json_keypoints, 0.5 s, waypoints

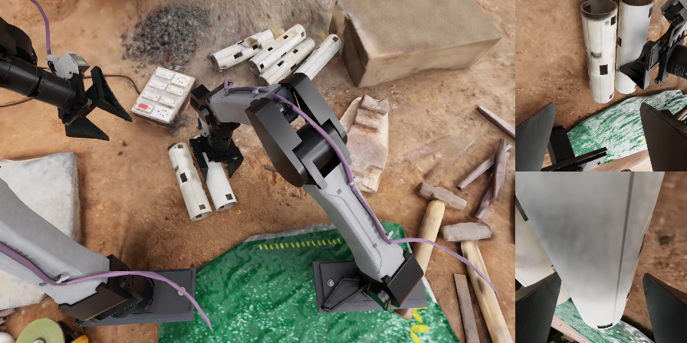R 289 103 39, -27 31 -91, 31 -87 -38, 75. L 357 313 210, 15 -43 -89, 31 -84 45, 78. Camera 52 1 661, 36 -3 -93, -5 -100 1
{"right": {"points": [320.5, 66.1, 149.0, 274.2, 144.5, 57.6, 303.1, 61.8, 21.2]}, "left": {"points": [338.7, 364.3, 316.9, 372.1, 272.1, 232.1, 341.4, 354.1, 187.7]}}

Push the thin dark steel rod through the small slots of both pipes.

{"right": {"points": [326.2, 20.8, 240.3, 304.1, 103.7, 145.3, 309.4, 20.8, 113.4]}, "left": {"points": [338.2, 363.7, 317.0, 372.1, 271.3, 232.3, 341.1, 354.2, 187.6]}}
